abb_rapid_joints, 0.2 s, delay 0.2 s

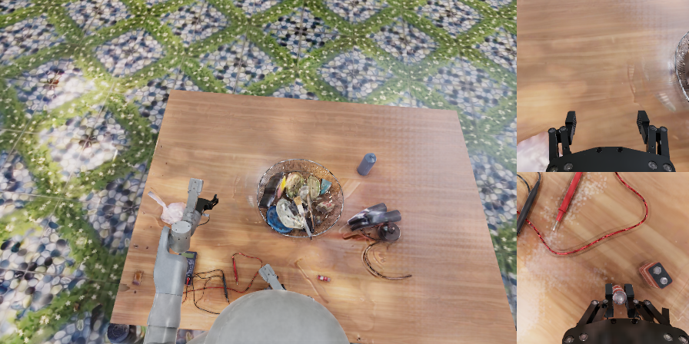R joints -12 17 -41 -99 8 47 -4, 279 -20 42, 41 34 -85, 63 -78 0, 13. L joints -7 10 3 -87 -5 38 -8, 571 246 188, 82 -10 -57, -12 -99 0, 69. Camera 66 37 1327, 48 1 -88, 7 -100 3
T_ROB_R: MoveAbsJ [-12.4,17.4,-40.7,-98.7,7.8,46.5,-3.6], vmax, fine, tool0;
T_ROB_R: g_MoveTo 13.2;
T_ROB_L: MoveAbsJ [-6.8,9.9,2.6,-86.9,-5.0,38.2,-8.1], vmax, fine, tool0;
T_ROB_L: g_MoveTo 69.4;

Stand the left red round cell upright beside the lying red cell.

T_ROB_R: MoveAbsJ [-13.6,19.6,-39.1,-107.5,8.8,52.9,-3.6], vmax, fine, tool0;
T_ROB_R: g_MoveTo 0.0;
